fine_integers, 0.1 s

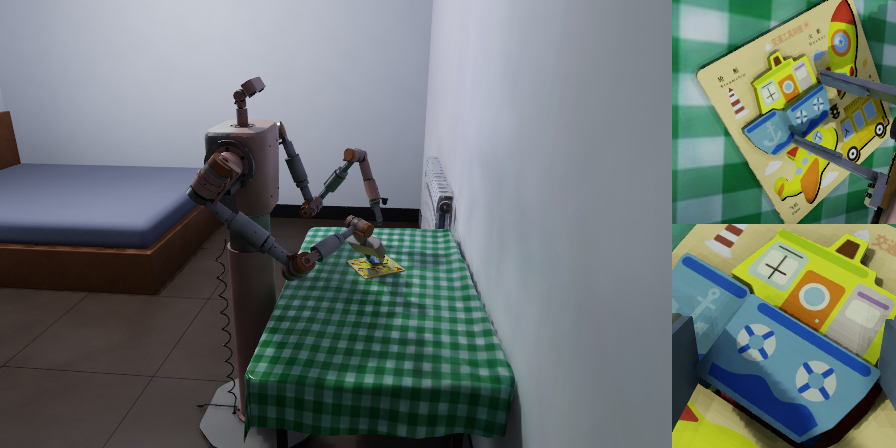R 481 112 30, 31 61 -73, 88 -48 -3, 56. L 492 225 155, 30 -49 -82, -1 -86 51, 78. Camera 513 -1776 863, -10 93 -34, 99 10 0
48070,11204,2955,-22486,-13203,-8568,5648,49187,22478,15542,25776,984,3919,7792

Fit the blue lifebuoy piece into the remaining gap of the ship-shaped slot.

48110,10582,2835,-22556,-13133,-8557,5187,49198,22506,15518,25784,991,3918,7792
